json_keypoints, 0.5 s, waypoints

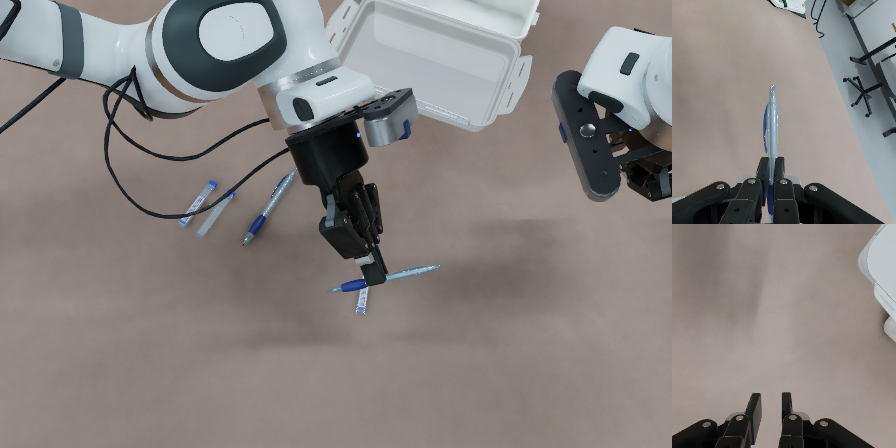R 400 -331 141, 28 -10 -96, 93 26 24, 21. L 268 -52 119, -72 -36 -59, -69 32 65, 8. Camera 0 -3 799, 43 -1 -90, 0 -100 1
{"right": {"points": [367.2, -318.8, 255.6, 381.3, -335.8, 136.0, 419.3, -325.3, 145.9]}, "left": {"points": [354.6, -8.0, 189.1, 258.0, -47.2, 128.1, 277.4, -56.2, 109.7]}}

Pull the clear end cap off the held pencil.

{"right": {"points": [332.5, -254.3, 265.5, 360.8, -269.8, 148.2, 395.4, -255.4, 161.4]}, "left": {"points": [343.5, 13.0, 200.4, 252.5, -44.0, 145.7, 265.9, -47.4, 130.8]}}
